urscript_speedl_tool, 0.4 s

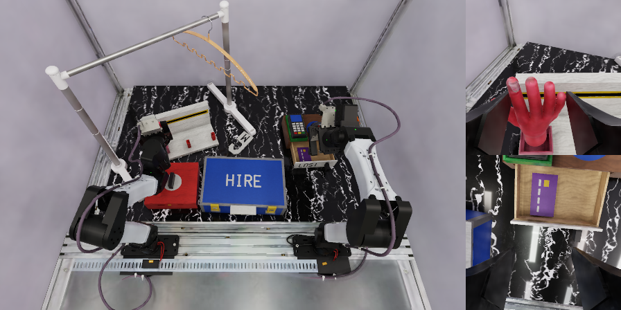R 320 789 481, -9 85 52, 99 1 15, 67. L -295 749 558, -34 -7 94, 94 0 34, 63. Camera 947, 0 86 50, 100 0 0

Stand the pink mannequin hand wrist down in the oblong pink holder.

speedl(in_tool([0.000, 0.000, 0.000, 0.00, 0.00, 0.00]), a=5) # right
rq_move(52) # right
speedl(in_tool([-0.004, 0.000, -0.001, 0.00, -0.01, 0.00]), a=5) # left
rq_move(114) # left
